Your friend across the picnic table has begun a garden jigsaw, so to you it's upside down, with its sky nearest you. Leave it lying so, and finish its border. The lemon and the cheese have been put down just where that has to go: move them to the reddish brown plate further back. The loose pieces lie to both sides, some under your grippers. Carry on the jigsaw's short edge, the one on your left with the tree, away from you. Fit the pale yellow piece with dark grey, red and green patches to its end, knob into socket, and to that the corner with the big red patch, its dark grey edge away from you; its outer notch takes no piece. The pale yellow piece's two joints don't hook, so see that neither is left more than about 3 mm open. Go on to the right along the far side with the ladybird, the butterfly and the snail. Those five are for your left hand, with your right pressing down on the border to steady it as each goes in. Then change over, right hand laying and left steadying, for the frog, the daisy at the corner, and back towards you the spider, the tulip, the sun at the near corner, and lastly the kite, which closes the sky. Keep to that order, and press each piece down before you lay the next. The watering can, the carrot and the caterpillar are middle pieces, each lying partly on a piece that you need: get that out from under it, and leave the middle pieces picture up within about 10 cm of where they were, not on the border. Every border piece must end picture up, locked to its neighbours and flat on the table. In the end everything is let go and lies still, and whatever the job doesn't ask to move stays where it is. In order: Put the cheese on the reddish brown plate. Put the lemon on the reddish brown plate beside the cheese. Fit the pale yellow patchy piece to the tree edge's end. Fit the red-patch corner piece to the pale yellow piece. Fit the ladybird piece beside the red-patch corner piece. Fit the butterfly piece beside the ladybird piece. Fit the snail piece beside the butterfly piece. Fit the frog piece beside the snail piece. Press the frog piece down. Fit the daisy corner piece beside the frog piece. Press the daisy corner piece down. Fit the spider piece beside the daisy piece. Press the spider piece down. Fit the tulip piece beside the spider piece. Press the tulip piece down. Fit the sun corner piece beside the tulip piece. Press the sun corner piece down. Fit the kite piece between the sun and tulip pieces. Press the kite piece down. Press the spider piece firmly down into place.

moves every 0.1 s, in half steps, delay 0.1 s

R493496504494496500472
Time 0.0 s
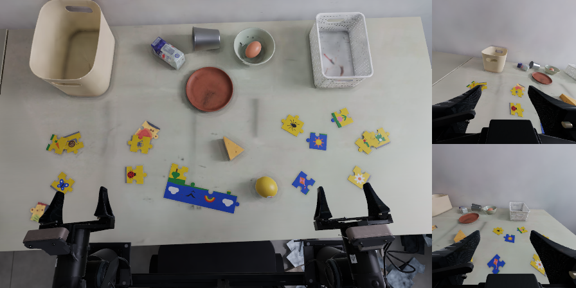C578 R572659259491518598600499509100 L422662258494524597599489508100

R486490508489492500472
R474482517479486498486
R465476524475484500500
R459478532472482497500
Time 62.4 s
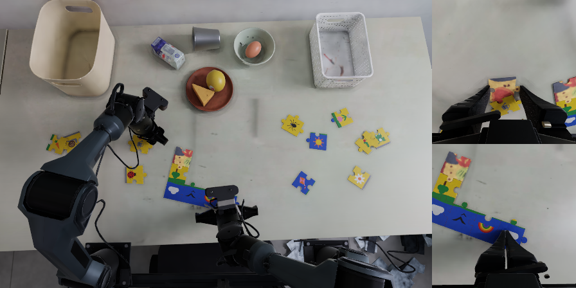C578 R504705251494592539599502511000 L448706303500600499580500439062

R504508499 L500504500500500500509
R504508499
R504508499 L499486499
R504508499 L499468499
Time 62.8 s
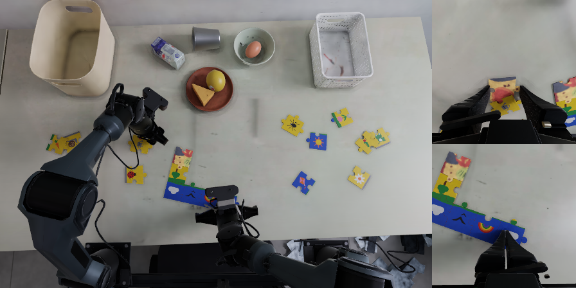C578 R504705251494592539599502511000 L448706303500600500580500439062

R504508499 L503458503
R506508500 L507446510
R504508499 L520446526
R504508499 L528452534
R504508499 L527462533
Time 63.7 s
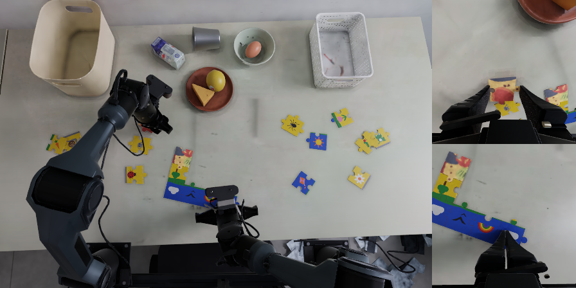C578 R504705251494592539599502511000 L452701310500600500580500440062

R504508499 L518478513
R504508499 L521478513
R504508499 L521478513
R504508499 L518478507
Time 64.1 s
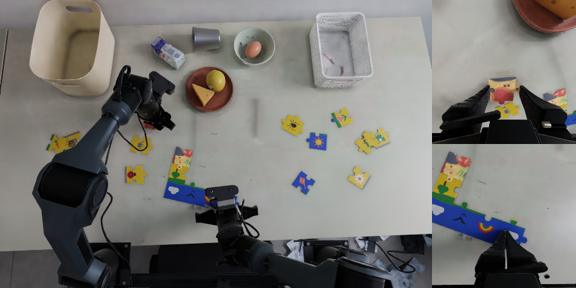C578 R504705251494592539599502511000 L454701313500600500580500440062

R504508499 L514478503
R504508499 L510478499
R504508499 L508480500
R504508499 L508480500
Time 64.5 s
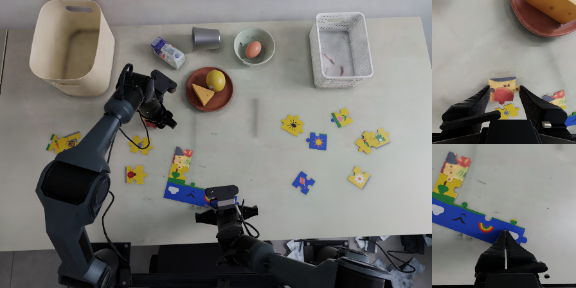C578 R504705251494592539599502511000 L455701313500600500580500440062

R504508499 L508480500
R504508499 L508482500
R504508499 L506486500
R504508499 L504488501
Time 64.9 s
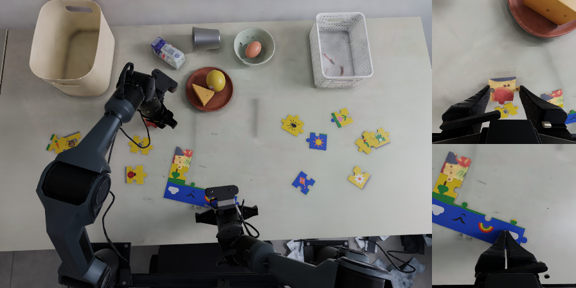C578 R504705251494592539599502511000 L455700313500600499580500440062

R504508499 L501492501
R504508499 L501494501
R504508499
R504508499
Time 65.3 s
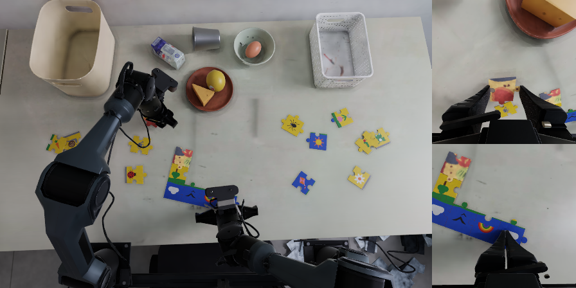C578 R504705251494592539599502511000 L455699313500600500580500440062

R504508499
R504508499
R504508499 L517502489501490499500
R504508499 L533504479501482499500
R504508499 L555506465500476500500
R504508499 L568506458500474500500
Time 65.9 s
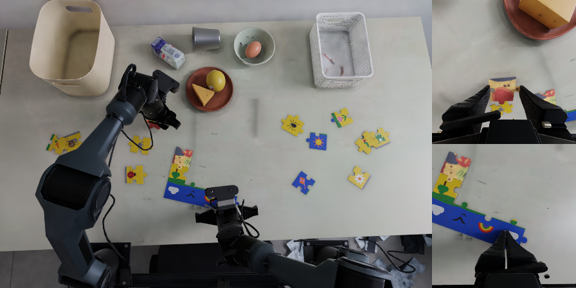C578 R504705251494592539599502511000 L459698311500600499583500444062

R504508499 L552506468500480500500
R504508499 L551508469501480499500
R504508499 L547512471501482499500
R504508499 L545512472501480499500
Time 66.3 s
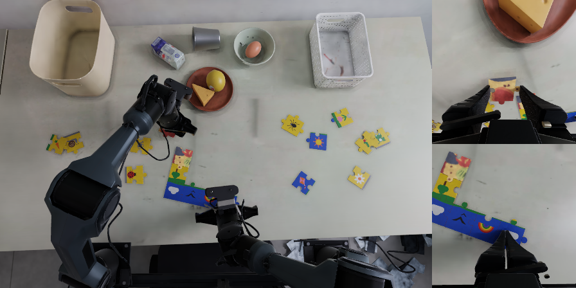C578 R504705251494592539599502511000 L468699305500600499589500454062

R504508499 L534510480501488499500
R504508499 L528512483501488499500
R504508499 L523512486500486500500
R504508499 L523514486500486500500
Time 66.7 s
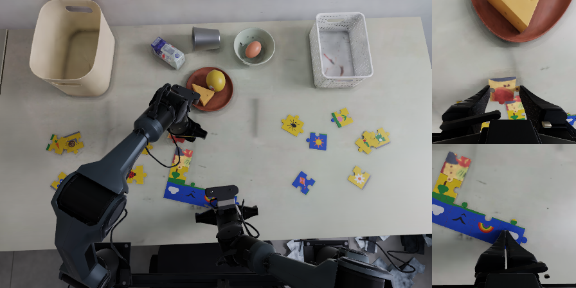C578 R504705251494592539599502511000 L474700301500600499592500461062

R504508499 L518514487500488500500
R504508499 L516514490500490500500
R504508499 L509518492500494500500
R504508499 L506520492
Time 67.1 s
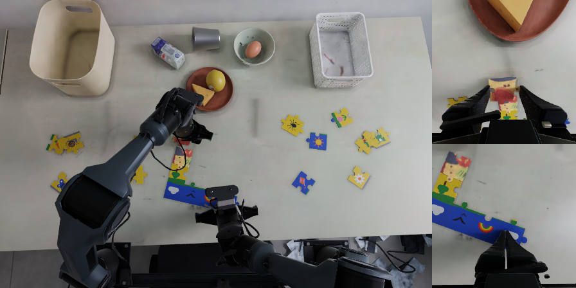C578 R504705251494592539599502511000 L477700300500600500594500467062

R504508499 L503520494
R504508499 L503520494
R506508500 L501518496
R504508499 L500520494
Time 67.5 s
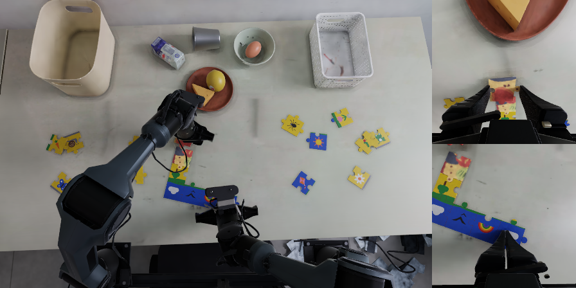C578 R504705251494592539599502511000 L478701299500600500595500467062

R504508499 L500520494
R504508499 L500520494
R504508499 L500518497
R504508499 L500516497
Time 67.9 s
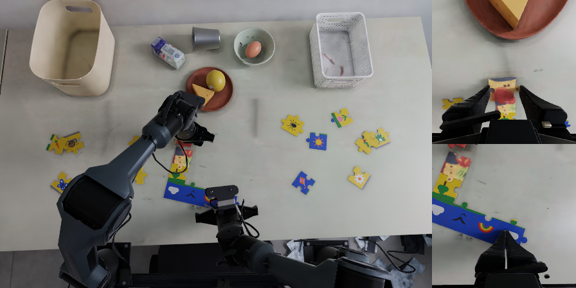C578 R504705251494592539599502511000 L478702299500600501595500467062

R504508499 L499516496
R504508499 L500514497
R504508499 L500514497
R504508499 L500512497
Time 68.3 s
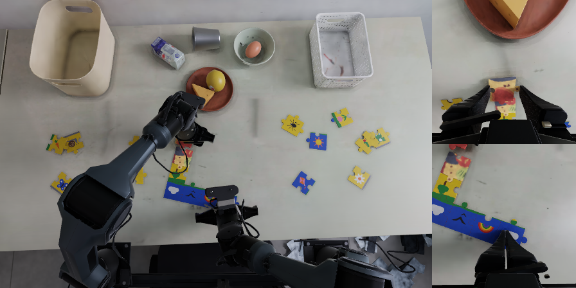C578 R504705251494592539599502511000 L478703299500600500595500468062

R504508499 L499508499
R506508500 L499504499
R504508499
R504508499
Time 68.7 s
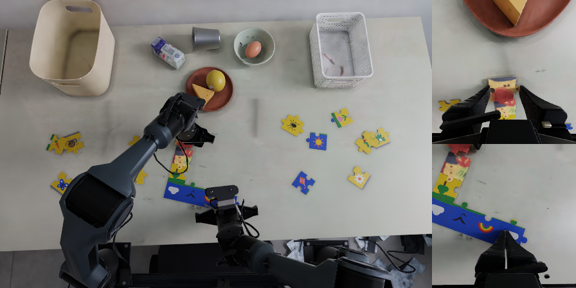C578 R504705251494592539599502511000 L478704298500600500595500468062

R504508499
R504508499
R504508499
R504508499 L500500500
R504508499 L501502499
R504508499 L503504497
R504508499 L504504496
R506508500 L504504496
R504508499 L503504497
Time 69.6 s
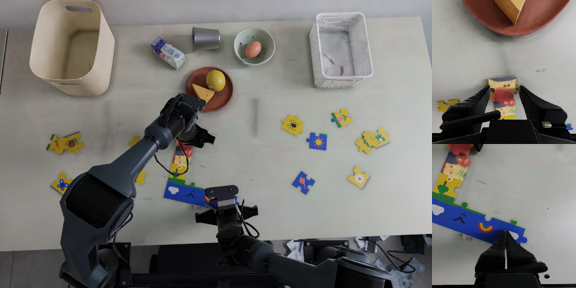C578 R504705251494592539599502511000 L479705298500600500595500468062

R504508499 L501506499
R504508499 L501506499
R504508499 L501506499
R504508499 L500506500
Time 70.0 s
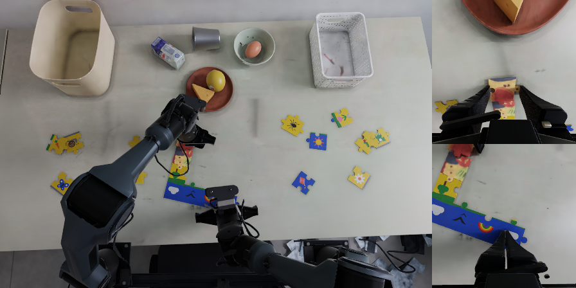C578 R504705251494592539599502511000 L479705298500600500595500468062

R504508499 L500506500
R504508499 L500508500
R504508499 L500506500
R504508499 L500506500
R504508499 L500506500
R504508499 L500506500
R504508499 L500506500
R504508499 L500504500
R506508500
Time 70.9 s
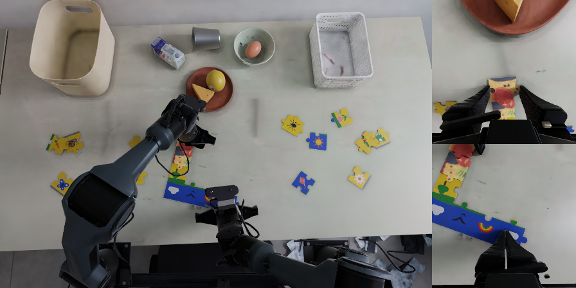C578 R504705251494592539599502511000 L479706298500600500595500468062

R504508499
R504508499
R504508499
R504508499
R506508500
R506508500
R504508499 L500504500
R504508499 L500506500
R504508499 L500504500
R504508499 L500504500
R504508499 L500504500
R504508499 L500504500
R504508499 L500504500
R504508499 L500504500
R504508499 L500504500
R504508499
R504508499
R504508499
R506508500
R506508500
R504508499
R504508499 L500500500
R504508499 L500498500
R504508499 L500498497
R504508499 L500498497
R504508499 L499498496
R506508500 L499498496
R504508499 L499498496
R504508499 L499498496
R504508499 L499498496
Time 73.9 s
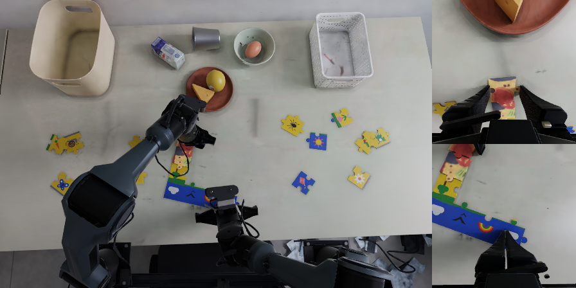C578 R504705251494592539599502511000 L479706298500600500595500468062

R506508500 L499498496
R506508500 L499498496
R504508499 L499498496
R504508499 L499498496
R504508499 L499498496
R504508499 L499498496
R504508499 L499498496
R504508499 L499498496
R504508499 L499498496
R506508500 L499498496
R504508499 L500498494
R504508499 L499498493
R504508499 L499498493
R506508500 L499498493
R506508500 L497498492
R504508499 L497498492
R504508499 L497498492
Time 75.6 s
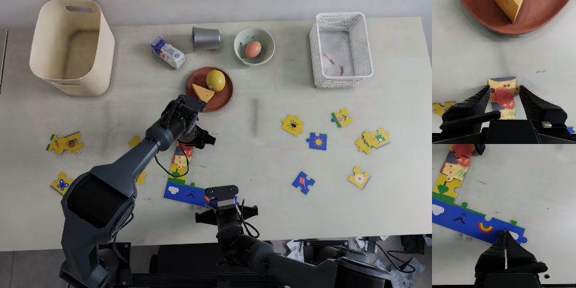C578 R504705251494592539599502511000 L479706298501600501595500468062

R504508499 L497498492
R504508499 L497498492
R504508499 L497498492
R504508499 L499498490
R504508499 L497498492
R506508500 L497498492
R504508499 L499498490
R504508499 L497498492
R504508499 L497498492
R506508500 L499498490
R504508499 L497498492
R504508499 L497498492
R504508499 L497498492499500501490
R504508499 L497498492
R504508499 L497498492499500501511
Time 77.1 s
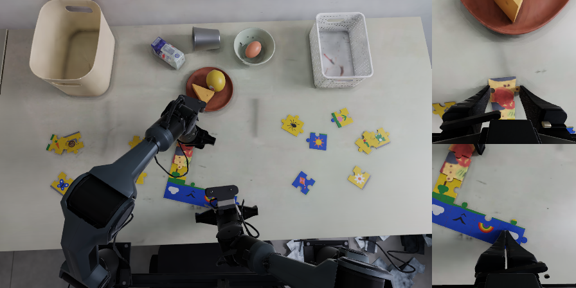C578 R504705251494592539599502511000 L479706298501600501595500468062

R506508500 L497498492497500503511
R504508499 L497496492497500503507
R504508499 L493496493
R504508499 L492496494
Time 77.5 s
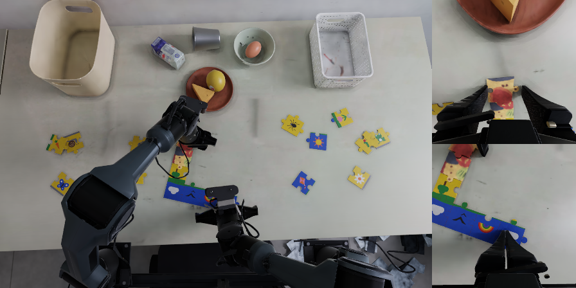C578 R504705251494592539599502511000 L480706297501600502595500467071

R504508499 L492498494
R504508499 L493476496
R506508500 L493456496
R504508499 L487460496
R504508499 L486464503
R504508499 L493474510507502496460
